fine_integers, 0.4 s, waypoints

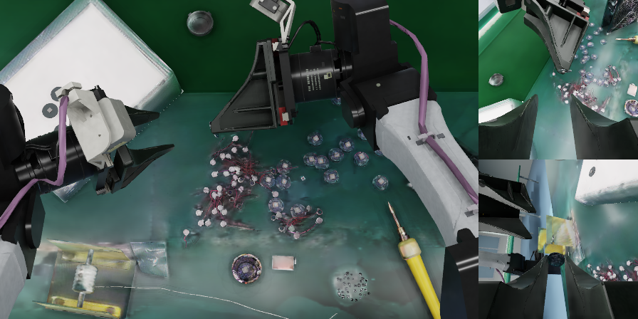R 455 63 142, -7 98 -16, 42 -12 -90, 19. L 429 135 175, 42 -88 -21, -91 -41 -9, 37. Camera 166 51 945, 29 -1 -96, -1 -100 1
45496,6322,14200,-16885,-4246,-2595,1919,42924,13510,17500,16888,-11706,14414,3733

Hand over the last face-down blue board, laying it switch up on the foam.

43425,7400,17476,-15849,-141,172,604,41111,11393,18260,15045,-10029,14698,3758
